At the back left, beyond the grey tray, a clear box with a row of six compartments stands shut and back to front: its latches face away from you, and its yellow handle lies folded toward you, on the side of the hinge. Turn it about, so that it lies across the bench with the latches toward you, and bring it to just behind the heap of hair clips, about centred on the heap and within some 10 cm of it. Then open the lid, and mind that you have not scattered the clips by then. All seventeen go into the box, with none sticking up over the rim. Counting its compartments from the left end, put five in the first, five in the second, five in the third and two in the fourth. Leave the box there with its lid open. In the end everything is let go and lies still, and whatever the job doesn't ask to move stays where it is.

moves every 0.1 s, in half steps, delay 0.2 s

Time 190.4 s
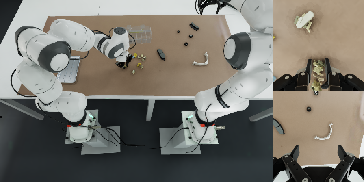C564 R605665455506600493600494496087e602605341 L475746419500600500422500438028e412610347

L494496498
L494496498
L494496498
L494496498
L494460498
L494424498
L494404498500484502490
L494394498500470502490
L498398498500460502490
L500408496500452502490
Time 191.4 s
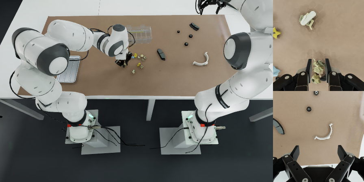C564 R605665455506600493600494496087e602605341 L475740420501600500424500435028e412609343

L504416502498450500490
L508420510498448500490
L511422518496448498490
L515422523496448498490
L517424527496448498490
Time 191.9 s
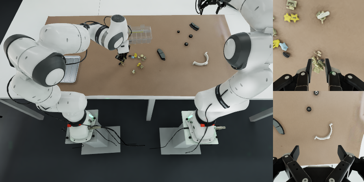C564 R605665455506600493600494496087e602605341 L474725422499600502446501416028e412607333

L517424527496448498490
L517426527496448498490
L519426527496448498490
L517446517494464498490
L512468508494480500490
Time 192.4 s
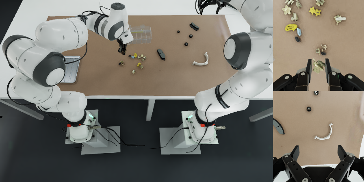C564 R605665455506600493600494496087e602605341 L476712428500600502477502403028e412607332

L510486500494490500490
L510496498494496500490
L510498496494498500490
L510498498
L510498498
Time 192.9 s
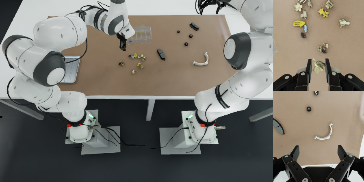C564 R605665455506600493600494496087e602605341 L476707430500600502489502401028e411607333

L510498498
L510498498
L510498496
L512498498
L512498500
L510500502
L508500502
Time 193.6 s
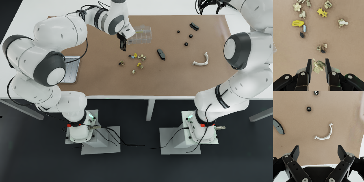C564 R605665455506600493600494496087e602605341 L476707429499600501489501401028e412607333

L508502502
L508502502
L508502502
L508500502
L508500502
L506500502
L506500500
L504500500
L506500500
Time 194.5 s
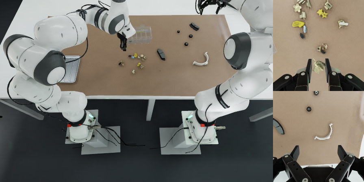C564 R605665455506600493600494496087e602605341 L477707429500600500489500401028e412608334

L506500500
L506500500
L504500500
L504502500
L504502500
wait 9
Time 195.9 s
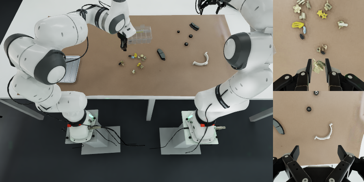C564 R605665455506600493600494496087e602605341 L478707429500600500490500401028e412608335

hold
L499504520500516500490
L496510542500532500490
L494516564500546500490
L489522578500554500490
L489524586502558500490
L491526588502560502490
L493524588504560502490
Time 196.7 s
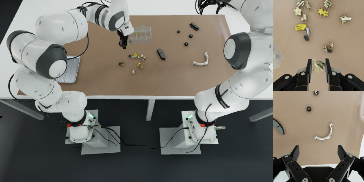C564 R605665455506600493600494496087e602605341 L477708436501600499470499405028e411609341

L495524588504560502490
L495522586504560500490
L493522586504560502490
L491522586504560502490
L491522586504562502490
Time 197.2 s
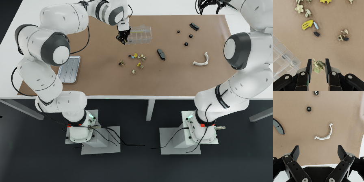C564 R605665455506600493600494496087e602605341 L476712450501600498439499421028e410612355

L491520584502562502490
L491520584502562502490
L491520584502560504490
L491520584502560504490
L493522584502560504490
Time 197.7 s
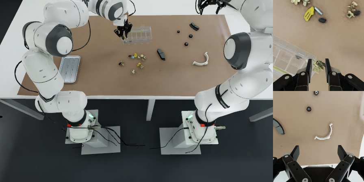C564 R605665455506600493600494496087e602605341 L475716463502600499415501447028e409618368

L493522584502560504490
L493528578504558504490
L497532570504552504490
L500526548504538504490
L501528534502526504490
